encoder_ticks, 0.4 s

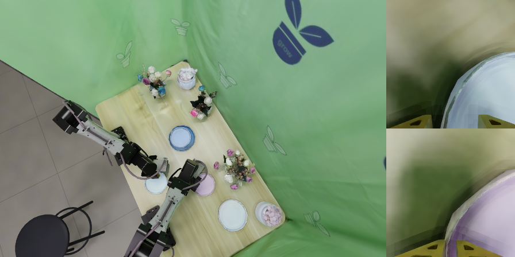R joints 34 88 42 -29 14 3, 258 -102 17, 34 -6 -94, 46 -86 22, 6. L joints -63 63 21 -17 2 -33, 108 12 24, 21 -46 -86, -53 -79 30, 28. Camera 251 -92 1035, 11 21 -97, 88 -47 0
2437,3054,2523,1723,2210,2080,6,1334,2764,2282,1851,2073,1669,28

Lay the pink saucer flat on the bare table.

2442,3054,2524,1727,2222,2094,0,1334,2760,2258,1864,2059,1663,29
